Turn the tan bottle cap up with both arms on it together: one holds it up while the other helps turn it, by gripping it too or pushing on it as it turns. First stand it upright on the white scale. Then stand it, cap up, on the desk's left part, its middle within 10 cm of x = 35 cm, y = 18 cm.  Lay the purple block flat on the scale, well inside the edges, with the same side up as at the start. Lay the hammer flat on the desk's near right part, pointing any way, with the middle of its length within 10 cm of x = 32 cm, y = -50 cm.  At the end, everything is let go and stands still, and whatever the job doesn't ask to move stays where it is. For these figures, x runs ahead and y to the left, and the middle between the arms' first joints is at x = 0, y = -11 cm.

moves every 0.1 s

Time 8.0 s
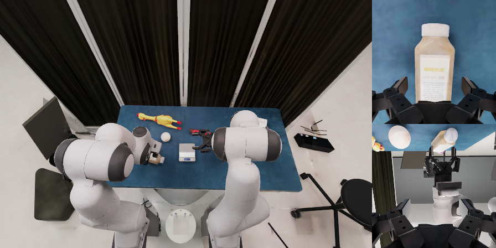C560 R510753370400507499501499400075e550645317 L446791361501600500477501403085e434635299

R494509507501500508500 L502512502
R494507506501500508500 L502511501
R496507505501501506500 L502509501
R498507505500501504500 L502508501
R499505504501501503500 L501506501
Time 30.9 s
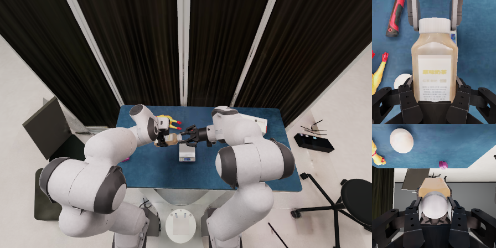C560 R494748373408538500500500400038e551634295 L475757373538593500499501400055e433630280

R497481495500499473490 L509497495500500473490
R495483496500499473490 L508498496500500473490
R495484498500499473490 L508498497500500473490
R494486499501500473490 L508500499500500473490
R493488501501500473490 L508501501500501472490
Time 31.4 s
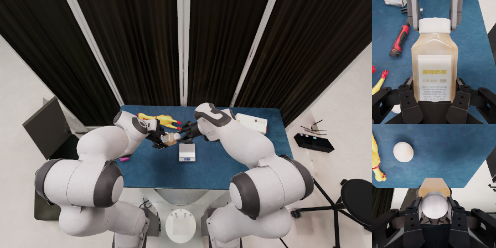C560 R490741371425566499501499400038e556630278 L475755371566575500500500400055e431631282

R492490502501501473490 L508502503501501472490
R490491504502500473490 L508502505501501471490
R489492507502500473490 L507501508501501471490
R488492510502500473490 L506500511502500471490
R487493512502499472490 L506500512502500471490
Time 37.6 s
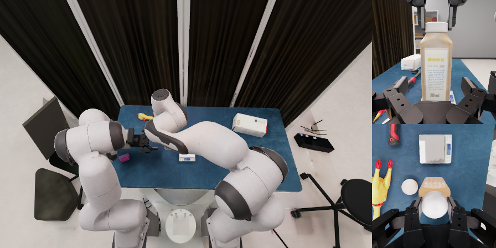C560 R476735372501600500500500400038e545631282 L462756372600503503503500400085e421648320

R513506501 L451501490500498514500
R525511501 L453501489499497519500
R535517499 L454497487499496523500
R542520498 L456493484498495525500
R546521498 L457492481498494525500
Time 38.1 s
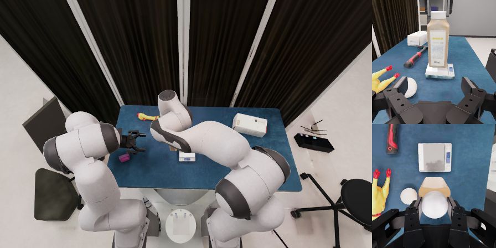C560 R485739373502600498499498400038e546631282 L442761371595529509509499400085e419643312

R546520496502499502490 L458492478498493525500
R546519495502499502490 L459493477497493525500
R542520495502499502490 L460495476497494525500
R539522495503499502490 L461496477496494525500
R530524495503499502490 L461497478496494524500
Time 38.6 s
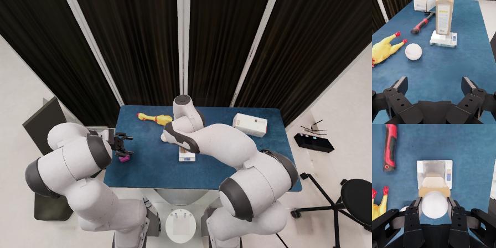C560 R500748372502600497499497400038e549631280 L424763367579559515520499402085e419634294

R524525495503498502490 L461498479495494524500
R516522495503498502490 L460498479495494524500
R509520497503498502490 L460499480495494524500
R505516498 L462498480495494522500
R503512500 L466498482496495519500
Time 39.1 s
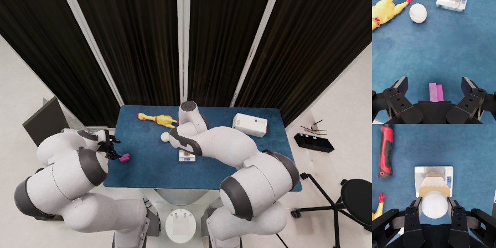C560 R505754371501600498499498400038e549631280 L408765362557580516528499404085e420631282

R503510501 L472497483496496516500
R502508502 L483496487498498511500
R502508502 L487496489498498509500
R502507502 L489497489498499509500
R502507502 L488497489498499509500
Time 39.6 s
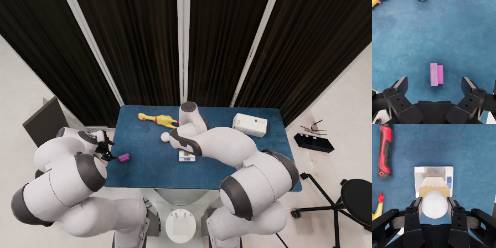C560 R505755371501600499499499400038e549631280 L399766360544589514533499406085e420631278

R502507502 L490496490499499508500
R502507502 L491495490499499507500
R502506501 L494495491500500505500
R502504500 L494495491499500505500
R501505499 L494495491499500506500
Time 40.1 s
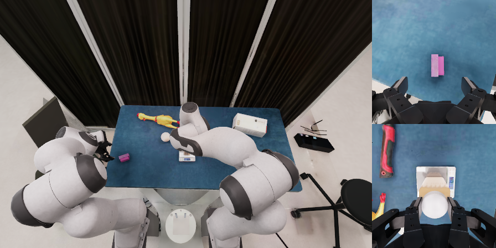C560 R505756372500600500500500400038e549631281 L395767359536592512535499406085e420631277

R501504498 L493495491499500506500
R501504498 L496495492500500504500
R501504498 L499494492501500503500
R501504498 L500494493
R500504498 L501494493
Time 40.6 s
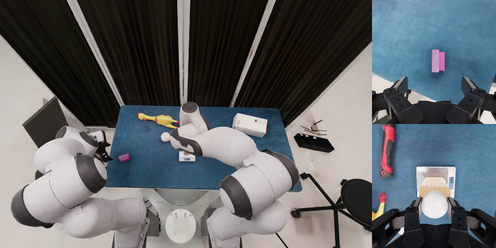C560 R505756372500600500501500400038e549631281 L393767358534593512537499407085e420631277

R500504498 L502493493
R500504498 L502493493
R501504498 L502494494
R501504498 L502495496
R501504498 L501497497
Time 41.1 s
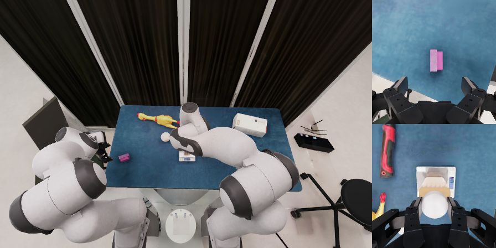C560 R505756372500600500501500400038e549631281 L394766357532594513536500407085e421630274

R500504498
R500504498
R500504498 L499503501
R500504498 L499503502
R500504498 L499503502
R500504498 L498503501
R500504498 L498503501
R500504498 L498503501
R500504498 L498503501
R500504498 L498502501
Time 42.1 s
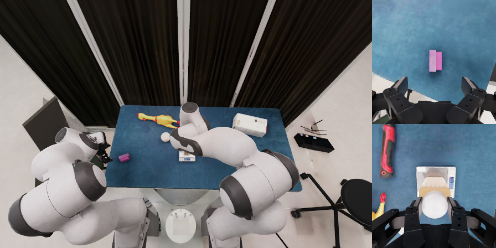C560 R505756372500600500501500400038e549631281 L394765356532594513536501407085e421630272

R500504498 L499502502
R500504498 L499501502
R500504498 L499499503
R500504498 L499499503
R500504498 L500499502
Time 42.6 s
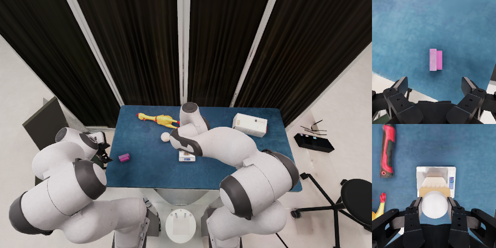C560 R505756372500600500501500400038e549631281 L393766356532594513536500407085e421630273

R501504498
R500504498
R500504498
R500504498499501500532
R500504498499501500532
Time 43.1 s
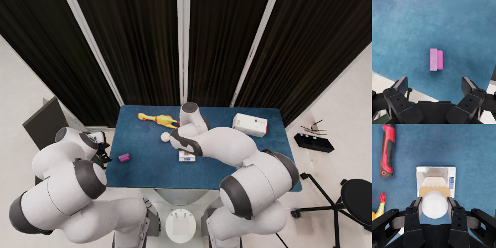C560 R505756372500600500501500400043e549631281 L393766356532594513536500407085e421630273

R500504498499501500532
R500503498499500500524
R498502498499500500510
R497500499
R497499499
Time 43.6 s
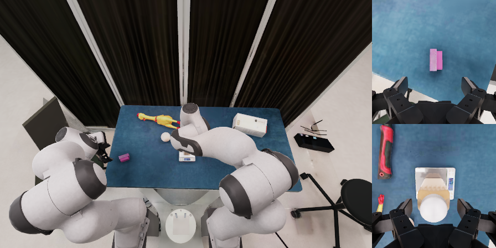C560 R506757371500600500500500400070e549631281 L393766356532594512536500407085e421630273

R498499500
hold
hold
hold
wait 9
R500500499500500499460
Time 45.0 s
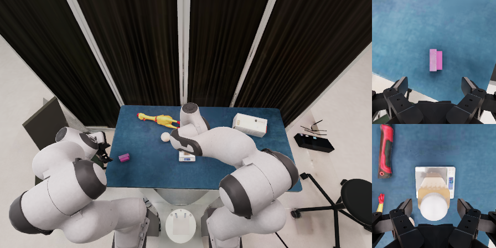C560 R505757371500600500500500400069e549631281 L393766356532594512536500407085e421630273

R500500499500500500460
R500500500500500500460
R500500500500500500460
R500500499500500500462
R500500499500500500462
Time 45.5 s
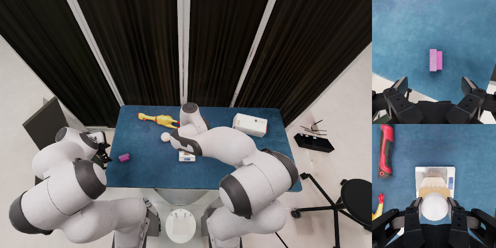C560 R505757371500600500500500400038e549631281 L393766356532594512536500407085e421630273

R500500499500500500462
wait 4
R499493499
R498486499
R485482496
R473478494
R461479491
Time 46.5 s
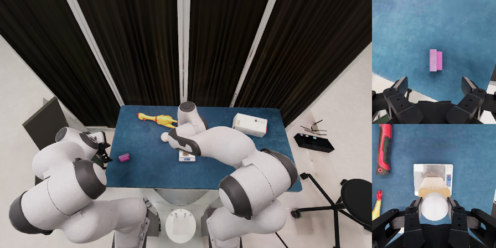C560 R501755370501600498501498400038e548631281 L394766356532594513536500407085e421630273

R455482489
R454487489
R455491490
R456494492
R455496494
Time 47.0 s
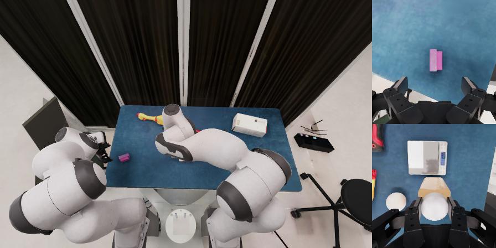C560 R484752365500600499502499400038e545631281 L394766356532594513536500407085e421630273

R454497495
R454498495
R454497495
R454497495
R454496496
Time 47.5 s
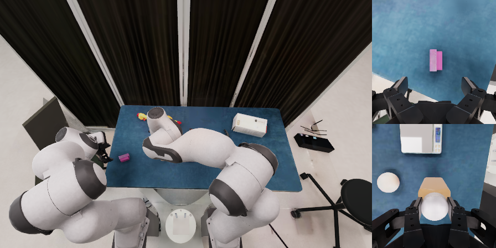C560 R467753360500600498502499400038e540633285 L394766356532594513536500407085e421630273

R454496496
R454496496
R454496497
R454496498502502499490
R455496499503501498490
